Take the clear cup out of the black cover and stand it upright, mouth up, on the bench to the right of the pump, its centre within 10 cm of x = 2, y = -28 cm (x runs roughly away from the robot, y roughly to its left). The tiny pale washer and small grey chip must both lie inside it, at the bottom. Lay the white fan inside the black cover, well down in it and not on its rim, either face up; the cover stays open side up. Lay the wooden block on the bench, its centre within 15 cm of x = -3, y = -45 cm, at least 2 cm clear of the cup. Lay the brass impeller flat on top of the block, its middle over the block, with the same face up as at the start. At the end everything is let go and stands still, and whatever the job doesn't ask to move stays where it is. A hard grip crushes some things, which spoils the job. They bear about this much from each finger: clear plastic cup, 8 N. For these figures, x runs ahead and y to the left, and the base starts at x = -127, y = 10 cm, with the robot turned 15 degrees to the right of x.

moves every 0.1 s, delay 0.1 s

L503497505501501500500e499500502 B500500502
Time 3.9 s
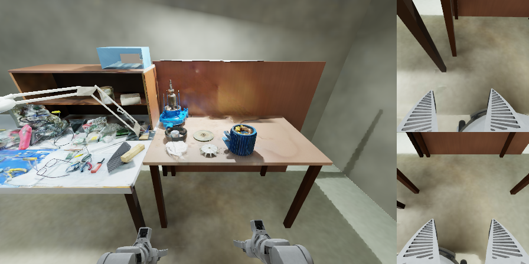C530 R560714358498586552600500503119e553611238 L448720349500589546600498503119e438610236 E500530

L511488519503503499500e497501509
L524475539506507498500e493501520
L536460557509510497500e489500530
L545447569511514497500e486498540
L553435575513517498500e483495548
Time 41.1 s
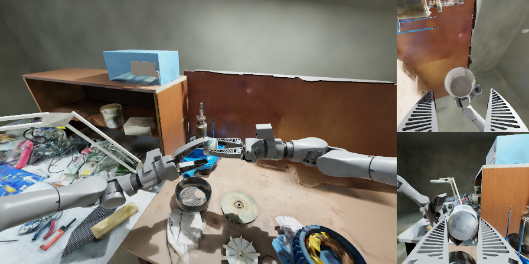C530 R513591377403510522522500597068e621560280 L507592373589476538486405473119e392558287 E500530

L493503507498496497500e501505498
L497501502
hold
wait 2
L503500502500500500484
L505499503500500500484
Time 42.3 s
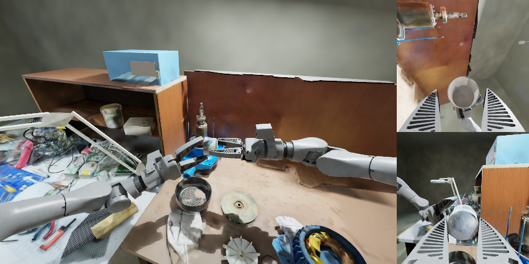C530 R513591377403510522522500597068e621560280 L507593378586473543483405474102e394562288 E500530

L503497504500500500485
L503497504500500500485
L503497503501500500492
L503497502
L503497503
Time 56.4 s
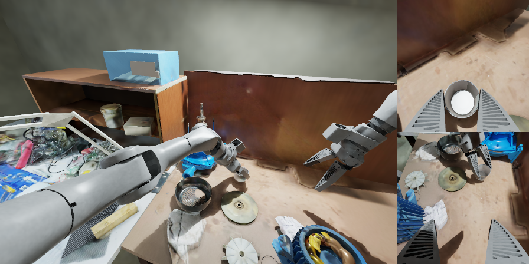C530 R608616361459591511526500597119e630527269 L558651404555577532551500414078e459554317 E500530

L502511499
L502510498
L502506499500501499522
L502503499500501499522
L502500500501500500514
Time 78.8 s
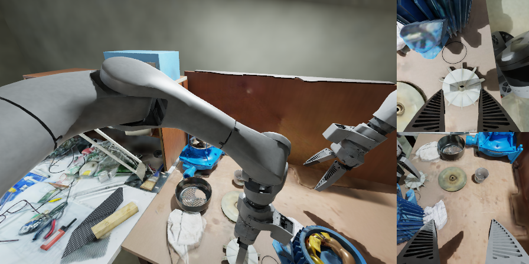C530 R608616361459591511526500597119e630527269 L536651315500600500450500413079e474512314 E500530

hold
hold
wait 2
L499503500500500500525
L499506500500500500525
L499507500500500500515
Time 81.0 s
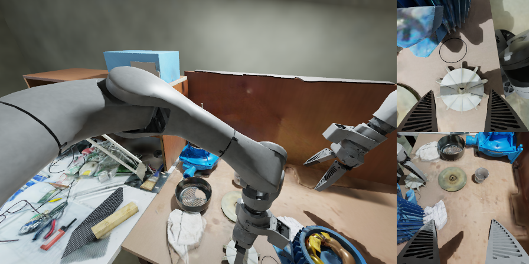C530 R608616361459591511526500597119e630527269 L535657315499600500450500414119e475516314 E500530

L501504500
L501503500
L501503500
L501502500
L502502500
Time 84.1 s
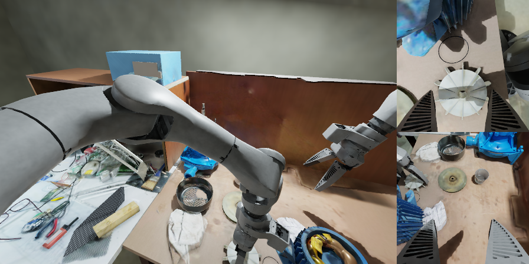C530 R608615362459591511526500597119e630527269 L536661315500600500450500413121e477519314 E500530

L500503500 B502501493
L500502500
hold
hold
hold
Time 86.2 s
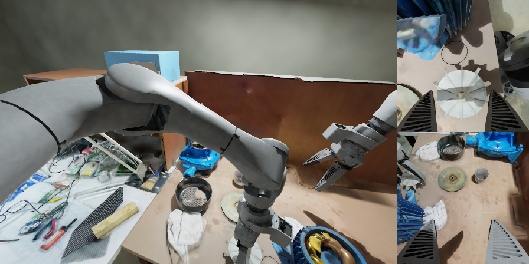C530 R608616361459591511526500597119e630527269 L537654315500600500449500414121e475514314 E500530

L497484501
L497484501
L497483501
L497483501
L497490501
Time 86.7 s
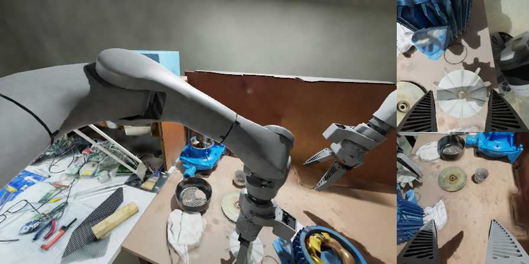C530 R608616361459591511526500597119e630527269 L537646315500600500449500414121e474509313 E500530

L496496500e501491497
L497499499e501493498
hold
hold
hold
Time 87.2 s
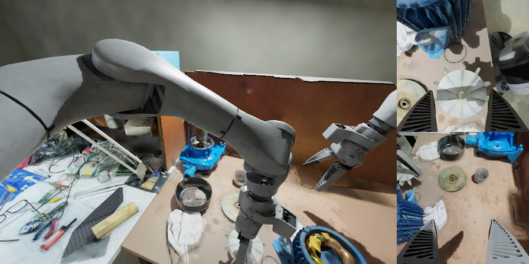C530 R608616361459591511526500597119e630527269 L536644315500600500450500414121e473507313 E500530

hold
L499498515500496499500e493501504
L492495553499488497500e479506510
L473494599500478496500e462512517
L439496626500470497500e450518519
L406500623499468500500e446521516
L393504597498472503500e452520511
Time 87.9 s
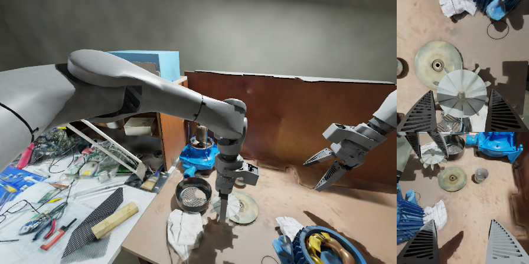C530 R608616361459591511526500597119e630527269 L520641354503600501478502402121e460510317 E500530

L417506556498481503500e467514506
L461505520499491501500e484507502
L491503503
L499502499
L500502499
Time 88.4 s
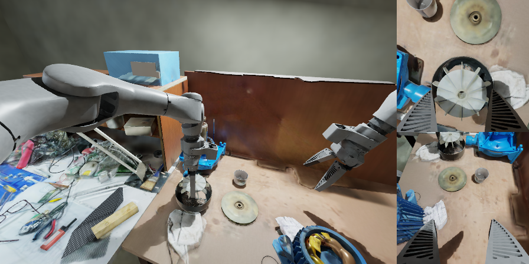C530 R608616361459591511526500597119e630527269 L494642375500600500500500400121e448515320 E500530

L500502499
L499502499
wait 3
L500507500
L499513500
L499516500
L499515500
L499514501
L499513501
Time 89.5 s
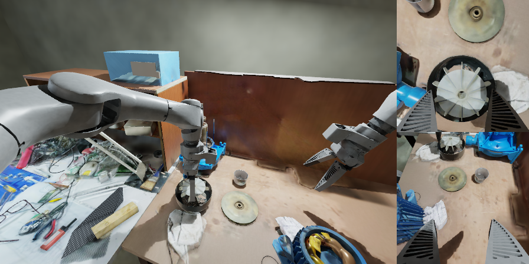C530 R608616361459591511526500597119e630527269 L494648374500600500501500400121e448519320 E500530

L499511501
L500510501
L500510501
L500509501
L500508501
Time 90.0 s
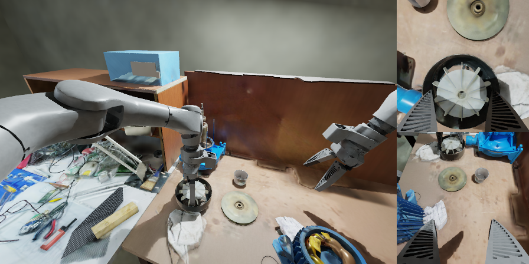C530 R608616361459591511526500597119e630527269 L494653374500600500501500400121e449522321 E500530

L500507502
L500507502
L500506501
L500506501
L499505501
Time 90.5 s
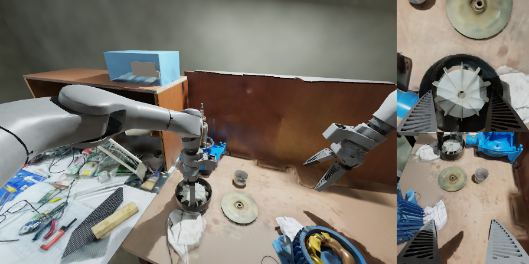C530 R608616361459591511526500597119e630527269 L494656374500600500501500400121e450524321 E500530

L499505502
L500504502
L500504501
L500503501
L500503501
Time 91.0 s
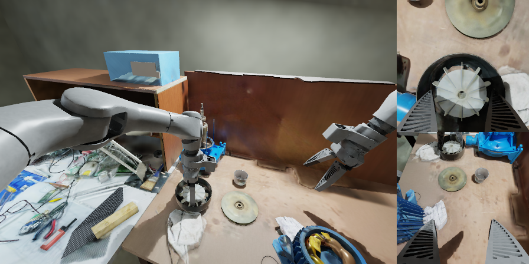C530 R608616361459591511526500597119e630527269 L494658374500600500501500400121e450525321 E500530

L500503502
L500504502
L500504501
L499503501
L499503501
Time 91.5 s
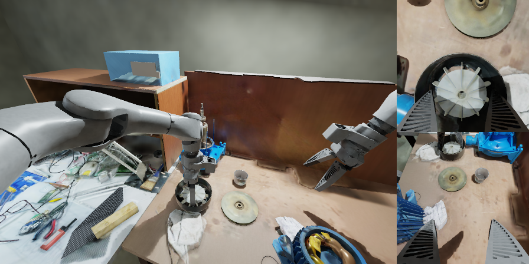C530 R608616361459591511526500597119e630527269 L494659374500600500501500400121e451526321 E500530

L500503502
L500503502
L500503501
L499502501
L499501501
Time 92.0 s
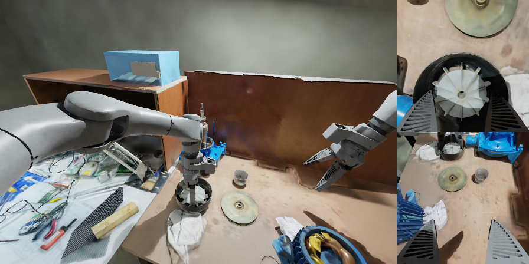C530 R608616361459591511526500597119e630527269 L494660374500600500501500400121e451527321 E500530

hold
hold
hold
L500501501500501500509
hold
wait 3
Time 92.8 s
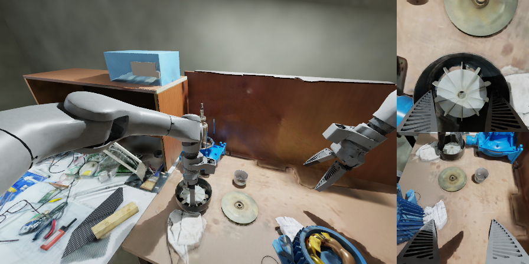C530 R608616361459591511526500597119e630527269 L494660375500600500500500400121e449527321 E500530

L500500500500500494500
L501500500500500488500
L500500499499499485500
L499501499499499485500
L499500499499499499500
L498499499500500512500
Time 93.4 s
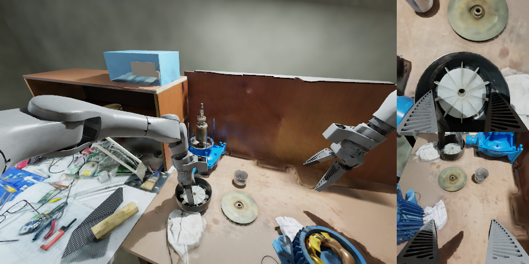C530 R608616362459591511526500597119e630527269 L494660375517598500500500400120e438528320 E500530

L499498499500500520500
L500496500500500520500
L504491501501500508500
L506487501501500496500
L500485501500499495500
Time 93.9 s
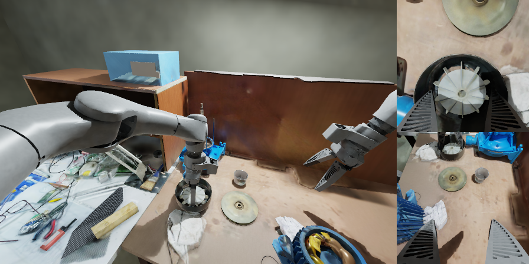C530 R608616361459591511526500596119e630527269 L494659374497600500499500400120e455526321 E500530

L498484501
L502482500
L501482500
L500483501
L500483500
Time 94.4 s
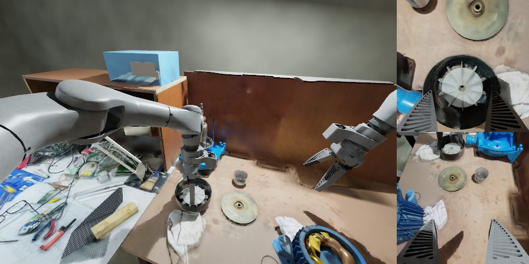C530 R608616361459591511526500597119e630527269 L494652375500600500499500400120e449521321 E500530

L500484500
L500483500500500499460
L500483500500500499460
L500483500500499500461
L501483500500499500486
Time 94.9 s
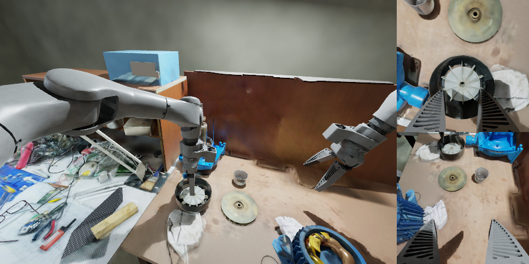C530 R608616361459591511526500597119e630527269 L493645375500600500499500400072e448517320 E500530

L501487500500499500493
L501493500
L500498499
hold
hold
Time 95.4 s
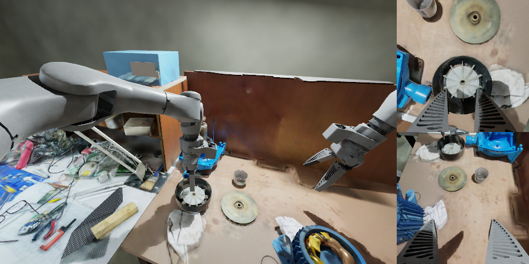C530 R608616361459591511526500597119e630527269 L494641375500600500500500400061e447514320 E500530

hold
hold
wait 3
L493498501e495496499
L476492500500497499500e480486497
L455486495500493497500e461474491
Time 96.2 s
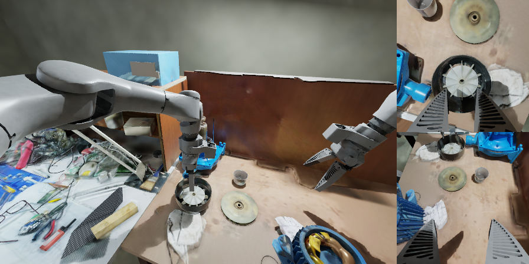C530 R608616361459591511526500597119e630527269 L491640374500600500501500400061e444512319 E500530

L443479487500489495500e444465483
L444475476500486492500e436462473
L455475465499484489500e434466465
L472476460498484487500e440473462
L488479463498487488500e453482465
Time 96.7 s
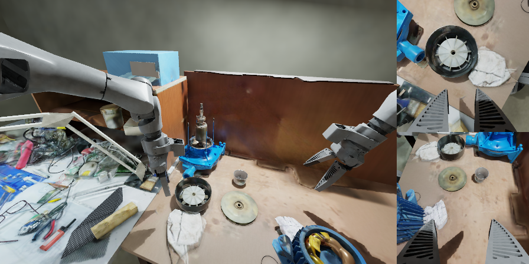C530 R608616361459591511526500597119e630527269 L468632360512599497523495403061e420498309 E500530

L498485477499492492500e470490476
L501492492500497496500e487497489
hold
hold
hold
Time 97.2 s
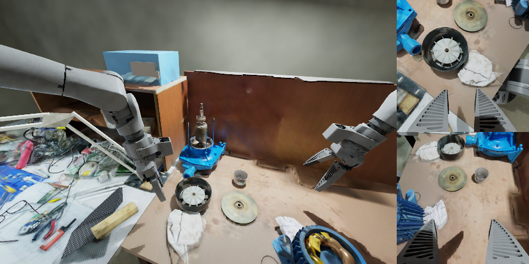C530 R608616361459591511526500597119e630527269 L466627352521598498532491406061e408494299 E500530

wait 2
L491502503501498500500e495501497
L464506509503493502500e483502488
L432512513506486503500e468505475
L414517509507481502500e457510463
L415521499507479500500e453517455
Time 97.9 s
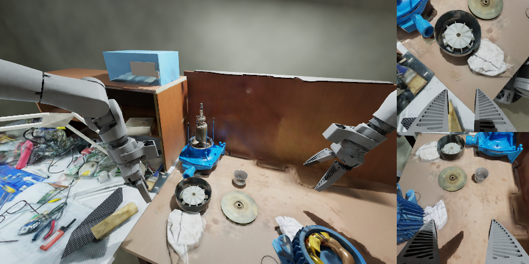C530 R608616361459591511526500597119e630527269 L446633353518598504545496411061e400496293 E500530

L430525489506479499500e456523452
L452527483505482497500e464528456
L472525482503486496500e473527463
L490515490502492496500e484519476
L498505497502497498500e494508490
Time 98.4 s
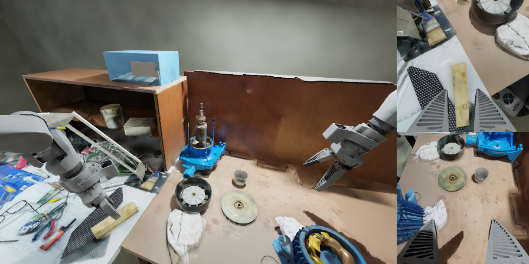C530 R608616361459591511526500597119e630527269 L419646345517597515569499427061e383506274 E500530

hold
L500498504
L500499503
hold
hold
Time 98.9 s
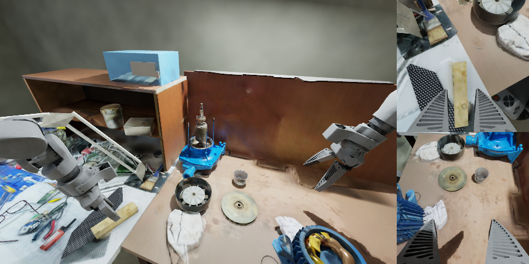C530 R608616361459591511526500597119e630527269 L419647345518597517570500428061e382508272 E500530

hold
L498505501500499500505
L498509500500499500505
L497511499
L498510500
L497509501
L497509500499499501500
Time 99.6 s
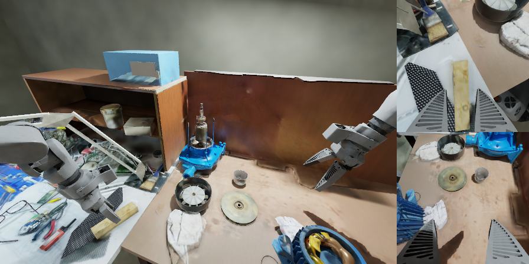C530 R608616361459591511526500597119e630527269 L418651345518597517570500429065e382509273 E500530

L498507500
L499507499e499506501
L499507499e498507499
L497509494
L497508495
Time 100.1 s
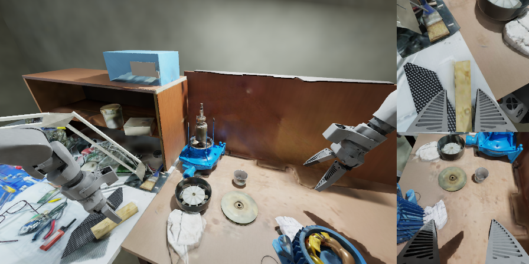C530 R608616361459591511526500597119e630527269 L418653346517597517571500429065e382511275 E500530

L498506499
L499505500
L499504500
L500503500
L500503501
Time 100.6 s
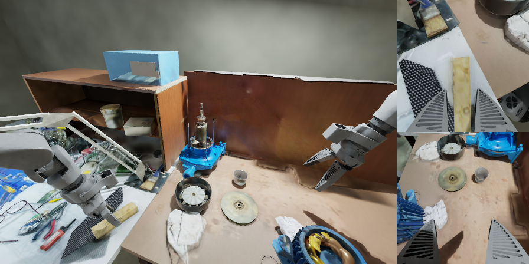C530 R608616361459591511526500597119e630527269 L417656345517597517571500429065e382512276 E500530

L500503500
L499503500
L499503500
L500503500
L500503501
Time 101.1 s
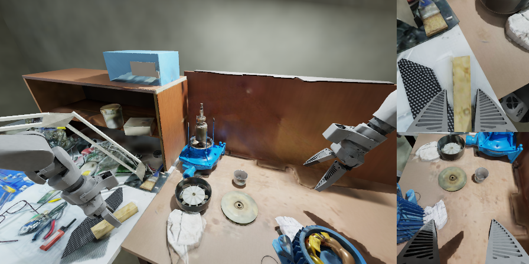C530 R608616361459591511526500597119e630527269 L417657345517597517571500429065e383512277 E500530

L500503500
L499503500
L500503500
L500503500
hold
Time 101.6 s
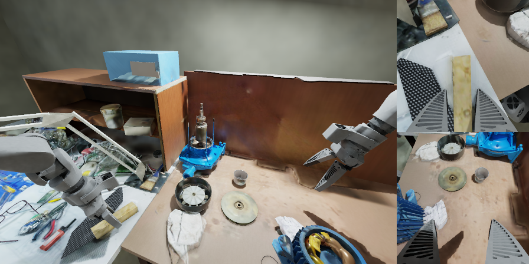C530 R608616361459591511526500597119e630527269 L417659345517597517571500429065e383513278 E500530

hold
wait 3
L500500501500500500494
L500500500500500500494
L500500500500500500488
L500500500500500500488
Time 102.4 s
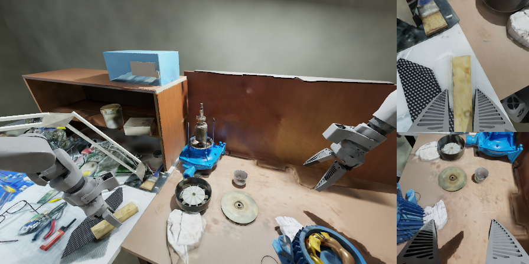C530 R608616361459591511526500597119e630527269 L417659346517597517571500429056e383513278 E500530

L500501499500500500488
L500500500500500500488
L500500500500500500488
L500500500500500500488
L500500500500500500494
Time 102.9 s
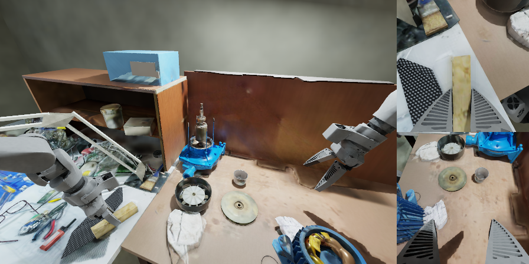C530 R608616361459591511526500597119e630527269 L417659345517597517571500430040e383513278 E500530

L500500500500500500494
L500494500500500500494
L500488500500500500504
L499485500
L499488500
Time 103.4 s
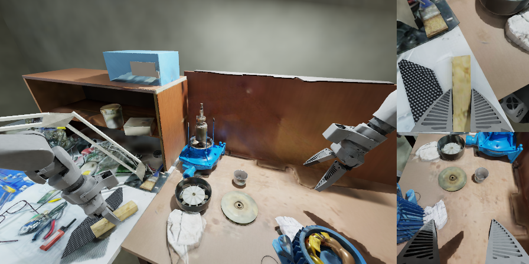C530 R608616361459591511526500597119e630527269 L418656346517597517571500430040e383512276 E500530

L499488500
L499487499
L498485499
L498484500
L499484500
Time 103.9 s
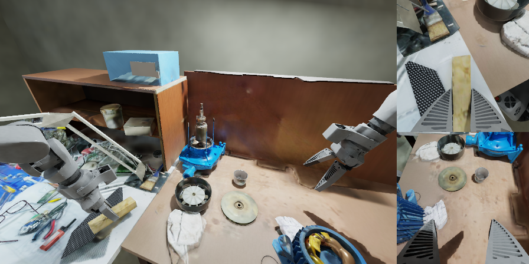C530 R608616361459591511526500597119e630527269 L418650345517597517571500430040e381510273 E500530

L499484500
L499486500
L499492501
L499498499
L499500498
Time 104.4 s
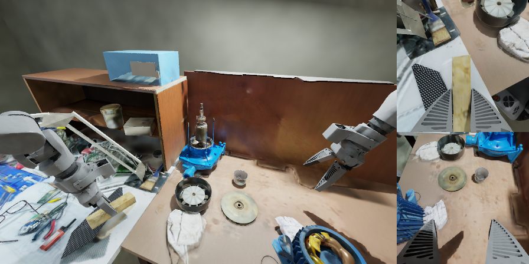C530 R608616361459591511526500597119e630527269 L418644346517597517571500430040e381509270 E500530

L499500498
L498500499
L498501499
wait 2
L500497504501500501500e501499501
L504490516503500502500e505491510
L516481530505501504500e513483523
L531476540506502505500e522478535
L550479536504504505500e529480544
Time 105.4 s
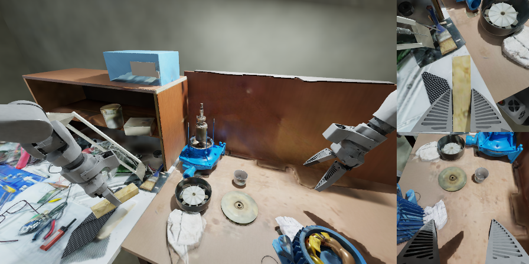C530 R608616361459591511526500597119e630527269 L422637355514596523571507430040e384505275 E500530

L568486526502507504500e535485548
L580494513501508502500e537492547
L582500500500508501500e536498541
L572502492499507500500e530502533
L548505488498505500500e520503521
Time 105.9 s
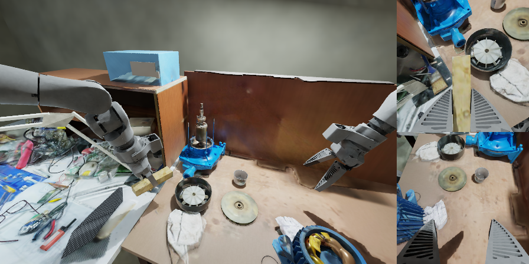C530 R608616361459591511526500597119e630527269 L457628367513595528564513424040e399498294 E500530

L520506491498503500500e509502510
L505503496
hold
hold
hold
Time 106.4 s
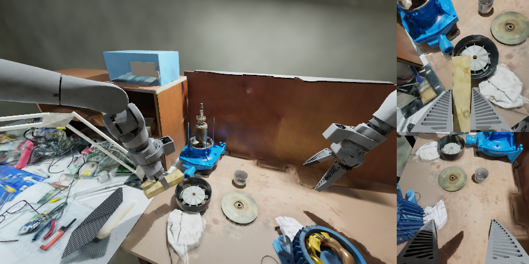C530 R608616361459591511526500597119e630527269 L466629364514596525561512421040e404499299 E500530

L502501502500499500500e503500503
L507502508500497500500e510500508
L515503515499495500500e521500516
L527503523500493499500e532501522
L538504528500491499500e542502526
L549505529500490499500e551505528
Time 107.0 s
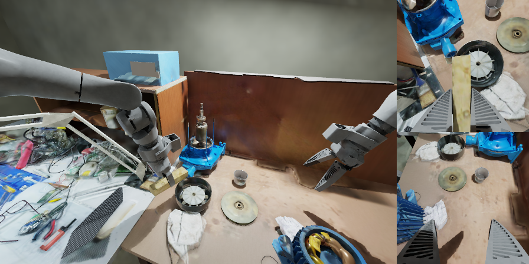C530 R608616361459591511526500597119e630527269 L472630371512596525567511427040e413499305 E500530

L559507527500489499500e558509527
L568508520500488498500e562512523
L574508513499488497500e563515518
L577508505498489497500e563517512
L576509496497490497500e560518507
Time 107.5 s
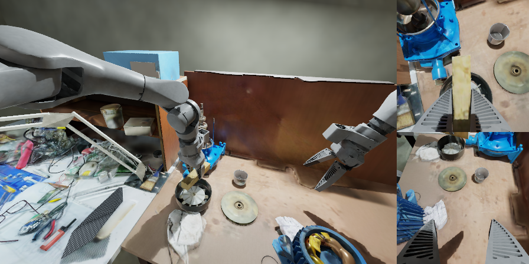C530 R608616361459591511526500597119e630527269 L501633381509596526582508443040e440503316 E500530

L571508488497491496500e553517502
L561507485497492496500e543515499
L547504486497494497500e534512497
L530503490498496498500e522509498
L514501496e510505499
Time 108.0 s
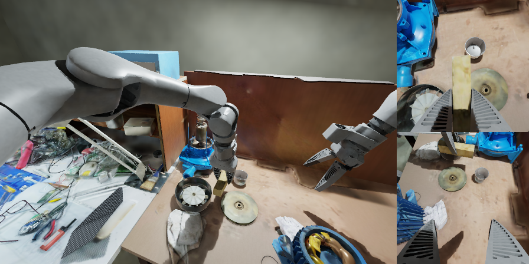C530 R608616361459591511526500597119e630527269 L529636375511597522589500454040e462510317 E500530

L505500500
L503499501
L503500501
L503500500
L502500500
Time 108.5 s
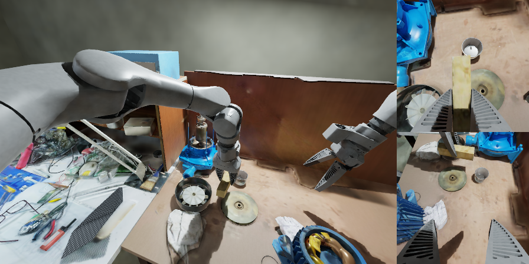C530 R608616361459591511526500597119e630527269 L531636375511597522589500455040e464510317 E500530

L502499500
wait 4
B504497496
B507493492
B509489488
B511485486
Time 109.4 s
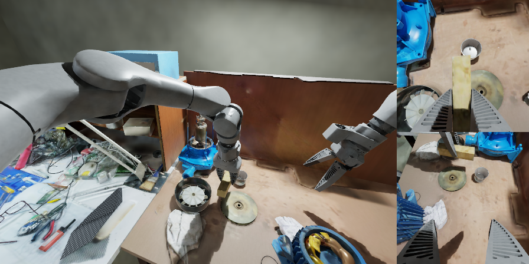C530 R609616361459591511526500596119e630527269 L532636375511597522589500455040e464510317 E500530

B511482485
B511481485
B511480485
B511480485
B512480485
